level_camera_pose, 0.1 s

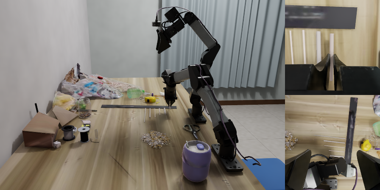R 94 173 1393, -79 62 0, -6 -7 100, 87. L 181 542 1458, 4 76 65, 100 -2 -3, 6. Camera 597, 0 31 95, 100 0 0
R523543598421562500494493600087 L545636614504576565600498497006

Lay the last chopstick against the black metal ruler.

L545640616503574567600499497000
